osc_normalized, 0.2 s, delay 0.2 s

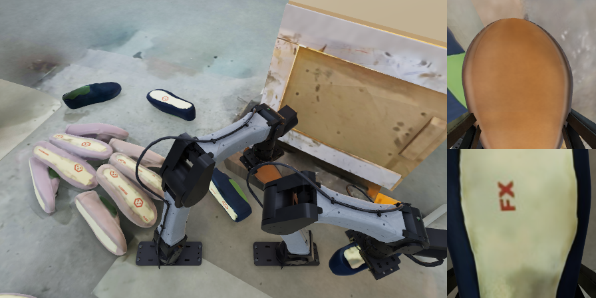R -22 -366 111, 2 -11 -99, -93 -36 2, 78. L 246 -105 130, 7 -6 -100, 56 -82 9, 77. Camera -181 27 849, 56 -1 -83, 0 -100 2

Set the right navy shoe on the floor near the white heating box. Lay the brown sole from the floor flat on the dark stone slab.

[0.001, 0.027, -0.076, 0.043, -0.001, 0.004, 0.23, -0.002, -0.112, -0.038, 0.037, 0.027, 0.075, 0.26]
